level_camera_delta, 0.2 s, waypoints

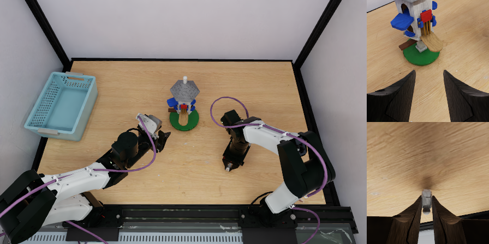R 187 939 340, 0 100 -3, 86 -2 -51, 13. L -63 798 425, 60 16 78, 79 1 -61, 41. Camera 963, 1 87 50, 100 -1 0

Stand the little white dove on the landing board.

R498496504500392502487 L500500500500500500499
